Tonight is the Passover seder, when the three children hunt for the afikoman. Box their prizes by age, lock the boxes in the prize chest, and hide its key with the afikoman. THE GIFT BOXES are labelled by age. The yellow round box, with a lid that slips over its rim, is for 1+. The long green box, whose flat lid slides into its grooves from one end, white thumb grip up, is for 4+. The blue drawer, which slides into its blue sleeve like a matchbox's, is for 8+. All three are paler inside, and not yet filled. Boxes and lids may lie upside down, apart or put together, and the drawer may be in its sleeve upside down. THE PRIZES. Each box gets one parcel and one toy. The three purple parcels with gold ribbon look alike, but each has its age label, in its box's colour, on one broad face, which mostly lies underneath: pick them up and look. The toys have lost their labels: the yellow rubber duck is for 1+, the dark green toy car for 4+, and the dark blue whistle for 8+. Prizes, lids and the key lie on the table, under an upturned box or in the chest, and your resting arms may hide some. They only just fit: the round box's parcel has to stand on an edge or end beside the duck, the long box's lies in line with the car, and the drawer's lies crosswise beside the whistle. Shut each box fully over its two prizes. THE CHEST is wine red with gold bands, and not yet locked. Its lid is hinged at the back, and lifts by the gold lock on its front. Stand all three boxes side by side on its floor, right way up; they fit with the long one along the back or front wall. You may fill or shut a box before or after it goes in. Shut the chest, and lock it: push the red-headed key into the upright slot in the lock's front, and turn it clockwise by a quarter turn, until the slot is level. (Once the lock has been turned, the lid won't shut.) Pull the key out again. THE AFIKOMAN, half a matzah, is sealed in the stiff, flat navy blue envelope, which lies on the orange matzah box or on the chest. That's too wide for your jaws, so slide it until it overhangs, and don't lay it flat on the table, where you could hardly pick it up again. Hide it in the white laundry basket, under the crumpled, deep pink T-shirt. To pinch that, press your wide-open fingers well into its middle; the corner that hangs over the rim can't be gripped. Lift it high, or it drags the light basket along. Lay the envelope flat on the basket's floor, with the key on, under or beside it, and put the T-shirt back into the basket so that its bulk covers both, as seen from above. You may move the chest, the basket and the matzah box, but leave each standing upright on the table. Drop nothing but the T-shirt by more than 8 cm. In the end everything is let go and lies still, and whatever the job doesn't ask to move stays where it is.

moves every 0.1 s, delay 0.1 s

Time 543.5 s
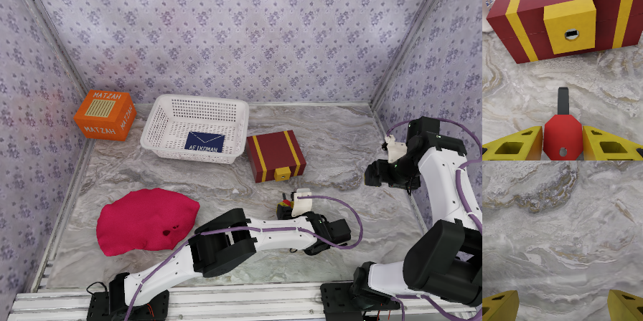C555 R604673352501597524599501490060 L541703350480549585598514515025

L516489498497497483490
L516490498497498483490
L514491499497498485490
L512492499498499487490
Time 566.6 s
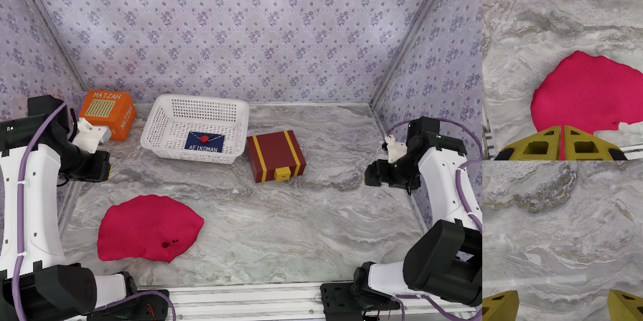C555 R604673352501597524599501490060 L421646342506594533600497491000

L498422511524502504500
L498431513524502504500
L499440513522503504500
L500460509515503502500
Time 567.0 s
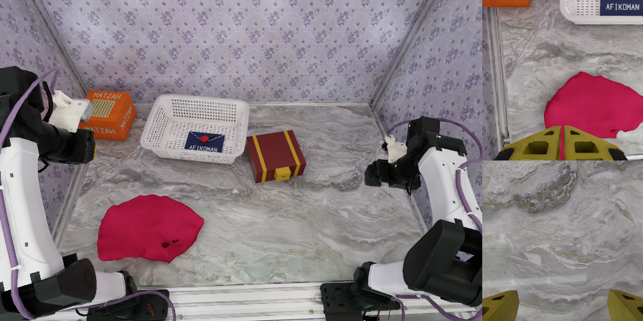C555 R604673352501597524599501490060 L420627344502588547600502492000

L501474507511503501500
L503482504508503501500
L503483503508503501500
L503483503508503501500
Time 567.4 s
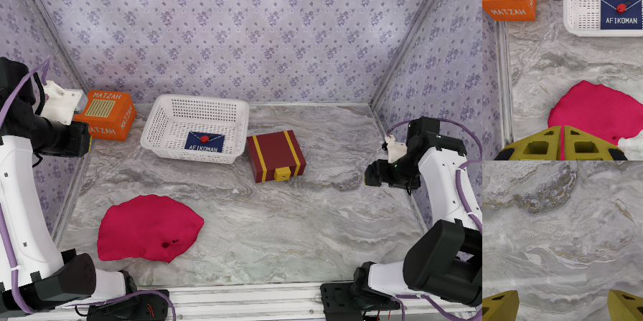C555 R604673352501597524599501490060 L420623345501586551600503493000

L503482503509503501500
L502484503508503502500
L501487503507502502500
L500490503506501501500
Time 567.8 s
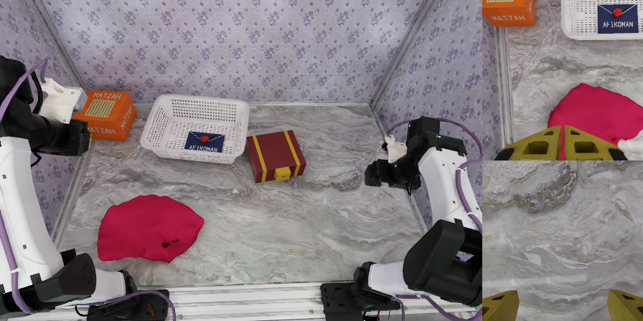C555 R604673352501597524599501490060 L420621345502585553600503491000

L500492503505500501500
L499493503504500501500
L499493503504500502500
L499494503504500502500
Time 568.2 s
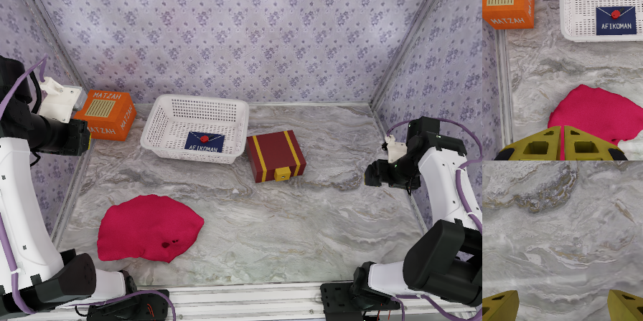C555 R604673352501597524599501490060 L421620346503584554599503490000

L499495503503500501500
L498497504
L498498505
L498499504
